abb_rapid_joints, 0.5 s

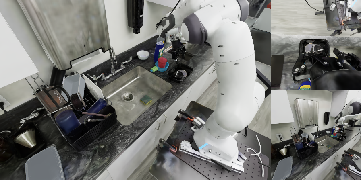R joints -11 34 -36 -99 3 104 -43, 378 -411 165, -45 7 -89, 10 99 3, 87. Camera 123 495 782, 41 -54 -73, -80 -60 0
MoveAbsJ [-10.6,33.6,-36.1,-98.6,3.5,103.9,-43.1], vmax, fine, tool0;
g_MoveTo 87.3;

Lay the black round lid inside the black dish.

MoveAbsJ [-9.0,34.2,-37.3,-99.0,3.0,103.9,-42.1], vmax, fine, tool0;
g_MoveTo 87.8;
